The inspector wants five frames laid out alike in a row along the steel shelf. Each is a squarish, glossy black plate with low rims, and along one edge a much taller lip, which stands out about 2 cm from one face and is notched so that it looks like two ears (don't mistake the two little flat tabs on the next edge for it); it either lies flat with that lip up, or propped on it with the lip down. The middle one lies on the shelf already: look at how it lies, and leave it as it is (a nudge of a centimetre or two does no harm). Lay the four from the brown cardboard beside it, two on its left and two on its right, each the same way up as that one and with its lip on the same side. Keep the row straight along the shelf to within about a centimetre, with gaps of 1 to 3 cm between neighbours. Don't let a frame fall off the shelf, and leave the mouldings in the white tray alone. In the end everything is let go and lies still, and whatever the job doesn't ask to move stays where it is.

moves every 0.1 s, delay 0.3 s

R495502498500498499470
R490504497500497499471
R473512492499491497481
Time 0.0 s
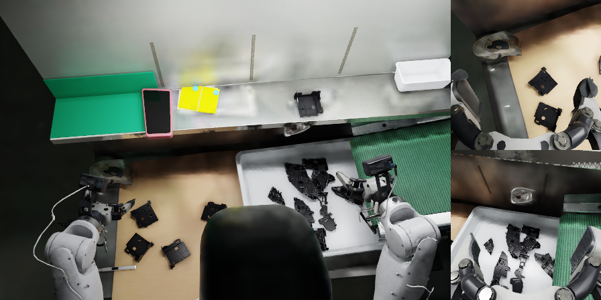C562 R582746375468529590594501533121e583771252 L408770360514559580598503480120e420764239

R458519487499486496500
R446525483499482495500
R441528481498480494500
R438529480498479493500
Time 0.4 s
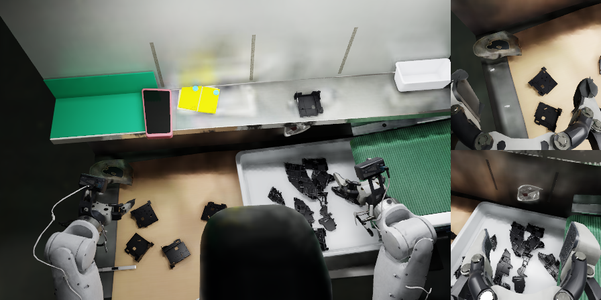C562 R575749373461530587591498541093e583771250 L408770360514559580598503480120e420764239

R437528480498478493500
R437529480498478493500e516495498
R439529481498479493500e521494503
R438530479498478493500
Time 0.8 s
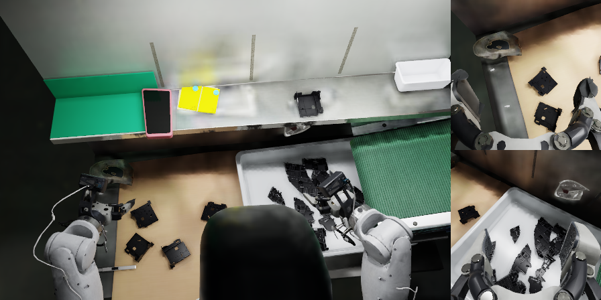C562 R551760364441536573575491565093e583770246 L408770360514559580598503480120e420764239

R438528479499478493500
R438527481499479493500e514497525
R438526481499479494500e516496532
R440528480499478493500
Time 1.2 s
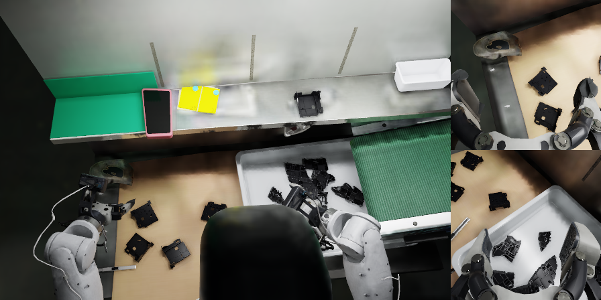C562 R526772355427544551551486585093e588769248 L408770360514559580598503480120e420764239

R438527480499478493500
R438526482499479493500e489499544
R438525482499479493500e488495548
R440527482499478492500
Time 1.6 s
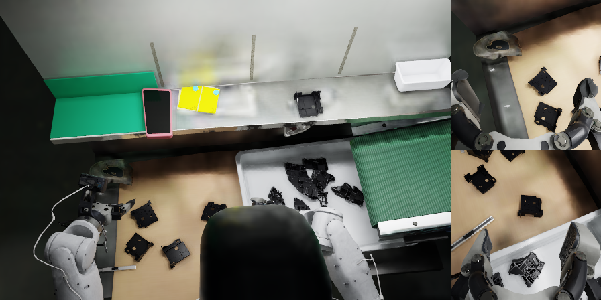C562 R502784346419552527522484596093e590768260 L408770360514559580598503480120e420764239

R439526481499478493500
R438525482499479493500
R438525482499479493500e459484548
R438525482499479493500e460474555
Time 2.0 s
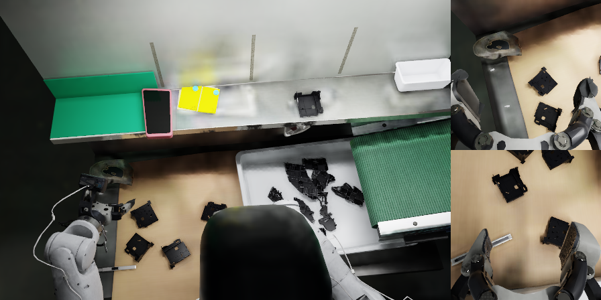C562 R478795337421561502491485598093e581767277 L408770360514559580598503480120e420764239

R442527484500479492500
R450523486501481493500
R457520489501484494500
R475514496501490495500
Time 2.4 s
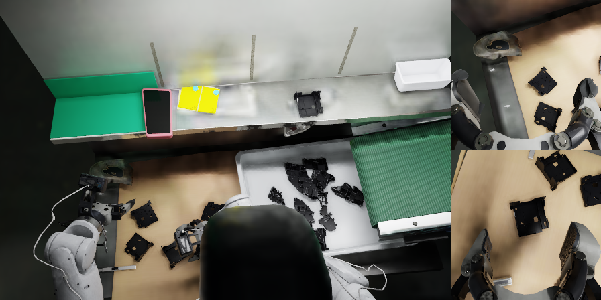C562 R453806327429567478461489591093e563761294 L408770360514559580598503480120e420764239

R489508500501495496500
R498504502
hold
hold
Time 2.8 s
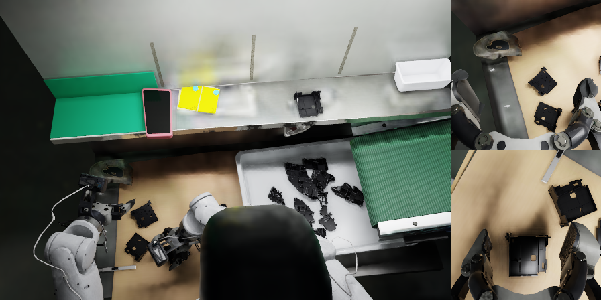C562 R438813322439571465444492583093e545748306 L408770360514559580598503480120e420764239

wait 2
R499502500
R499505500
R499508500
R499508500e498491506
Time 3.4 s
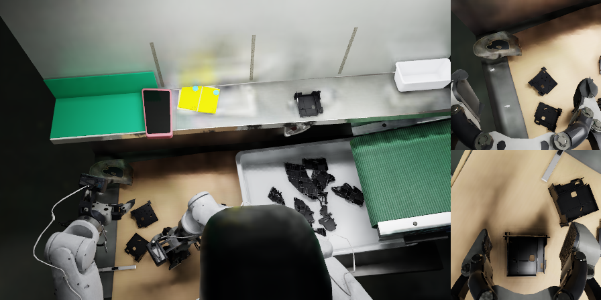C562 R438813322440572465443493582093e543746307 L408770360514559580598503480120e420764239

R499508500e498490508
R503509502
R502509501
R500508500
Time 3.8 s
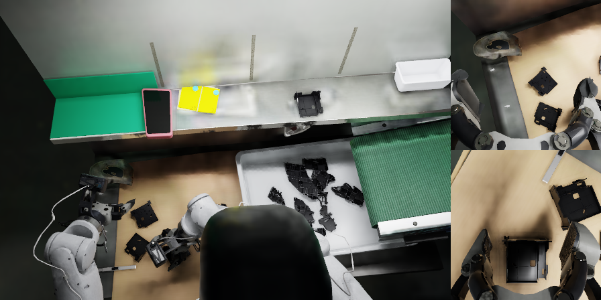C562 R437816322439571464444493582093e542745307 L408770360514559580598503480120e420764239

R500508500
R500508500e496493503
R500509499e495493504
R502510501
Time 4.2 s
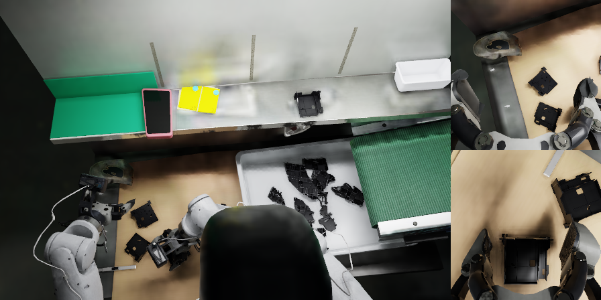C562 R438819322440572465443492582093e540743308 L408770360514559580598503480120e420764239

R501508501
R500506501
R500505500
R500505499
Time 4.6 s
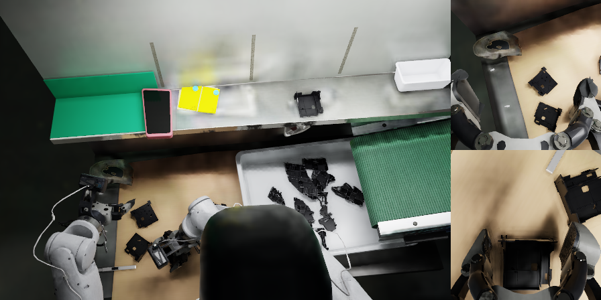C562 R438822322440572465443493582093e538742308 L408770360514559580598503480120e420764239

R500505498
R500505498e498496502
R500505498e497496502
R502506501
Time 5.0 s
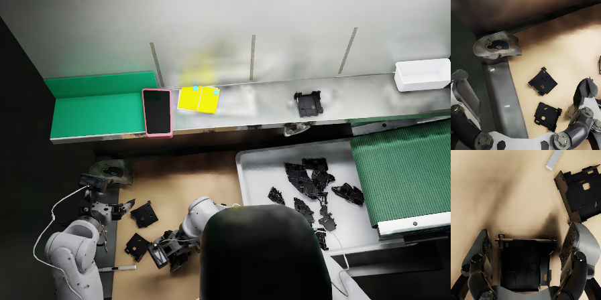C562 R438823323440572465443492582093e537741307 L408770360514559580598503480120e420764239

R501505502
R500504500
R500505499
R500505498
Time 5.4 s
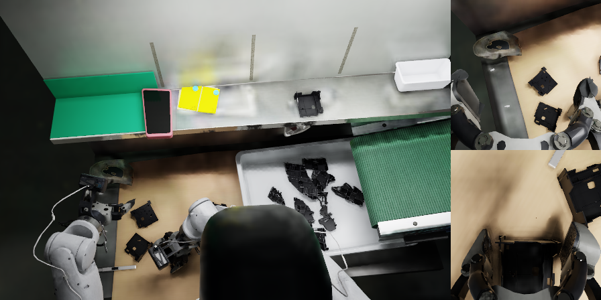C562 R438825322440572465443493582093e535741307 L408770360514559580598503480120e420764239

R501506499
R500500500
R500500500500500500500
hold
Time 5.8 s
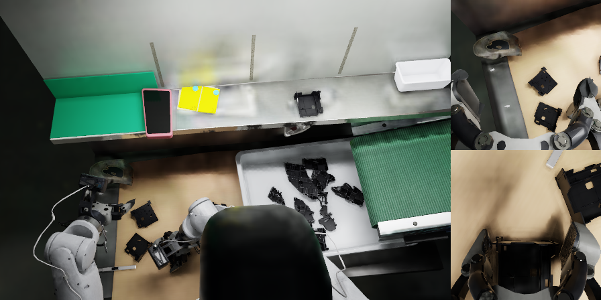C562 R437825323439571465443492582093e533740306 L408770360514559580598503480120e420764239

hold
R501500500
R501499500
hold
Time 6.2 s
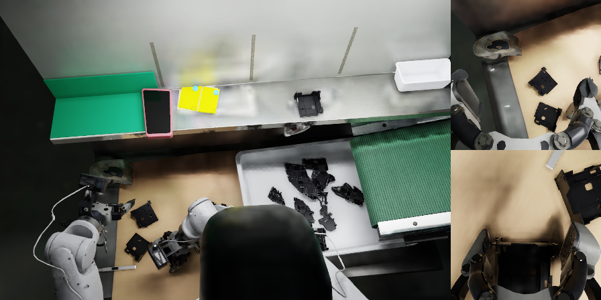C562 R437825323439571465443492582093e533740306 L408770360514559580598503480120e420764239

hold
hold
hold
R501499500501500499460
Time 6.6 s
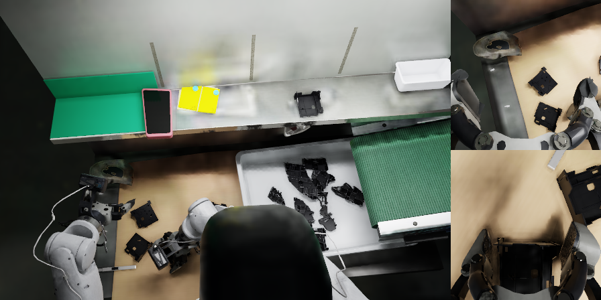C562 R437825322440571464443493582093e533740306 L408770360514559580598503480120e420764239

R503499500501501499460
R503500499500500499460
R502500500500500500460
R500500500500500500460
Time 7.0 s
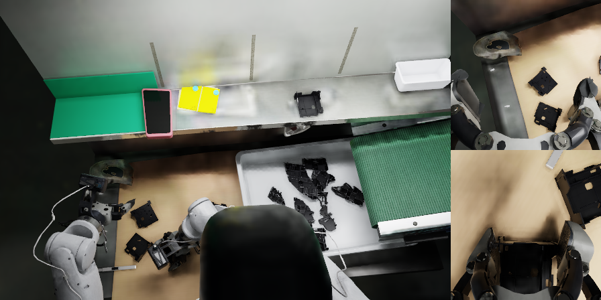C562 R437825322440572465443492582080e534740307 L408770360514559580598503480120e420764239

R500500499500500500460
hold
hold
hold
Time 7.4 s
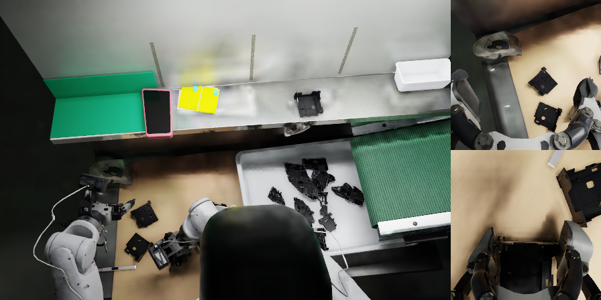C562 R438825322440572465444492582079e536741307 L408770360514559580598503480120e420764239

hold
R500497500 L501501500500500500480
R500495500 L502501500500500500480
R500485501 L506503500499500500486
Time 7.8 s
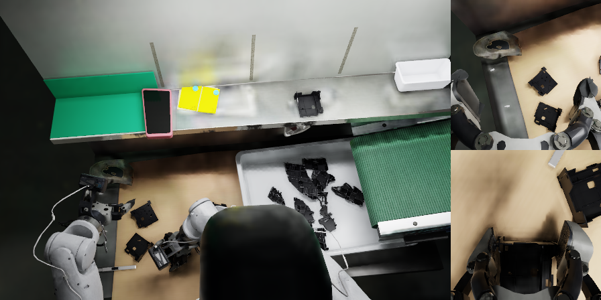C562 R438825322440572465443492582079e536741308 L408770360514559580598503480120e420764239

R501477502 L509505500
R510468507501504501490 L516509501498501500500
R519465512501508501490 L520511501
R535461520500513501490e563488520 L526514501497502500500
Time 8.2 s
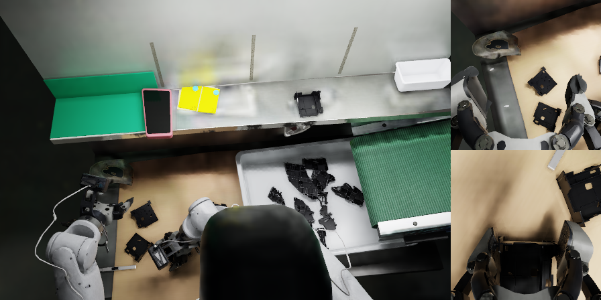C562 R438822322440572465444493582079e540740310 L409771360514559579598503480101e421764239

R544459525500516501490e569485515 L529516501497502500500
R554461528501518499490 L531517502496502500500
R553460527500519500490 L532517502496502499500
R552458527500518501490 L533517502497502499500
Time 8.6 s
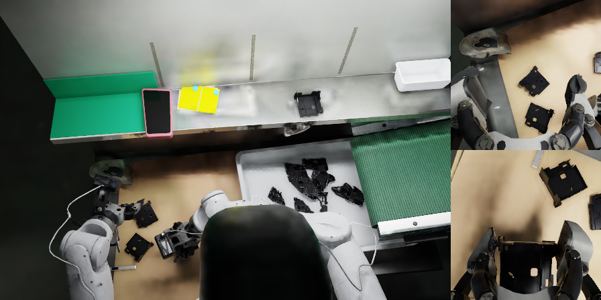C562 R447808329435572475457493590079e560737316 L417776360515562577598503479101e424765239

R553459529501519501490 L533518502497502500500
R553459529501519500490e551491482 L533519502496502500500
R553460528501519500490e546492479 L533518502496502500500
R552459528500520501490 L533518502496501500500
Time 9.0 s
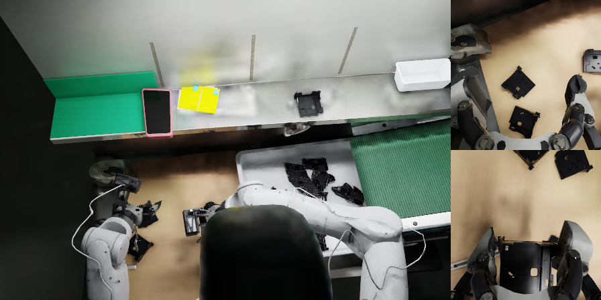C562 R468793342431572494484493598079e585732317 L429783361516566574597502477101e428767240

R553461527500519501490 L533518502496502499500
R553459529501519500490 L534518502496502499500
R553460530501520500490 L532518502497501500500
R552459529501520500490e525489479 L534517502497502500500
